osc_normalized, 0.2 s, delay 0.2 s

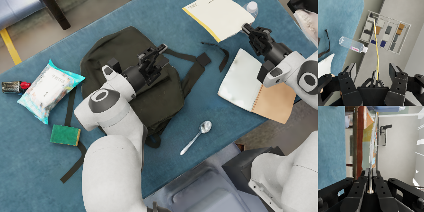R 447 -383 277, 97 9 -21, 21 2 98, 4. L 527 -118 258, 17 -97 -17, 35 -10 93, 56. Camera 250 79 1181, 16 -10 -98, -55 -84 0

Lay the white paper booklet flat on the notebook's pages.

[0.000, 0.000, 0.000, 0.000, 0.000, 0.000, 1.00, 0.013, -0.256, -0.019, -0.047, 0.013, -0.021, -0.32]
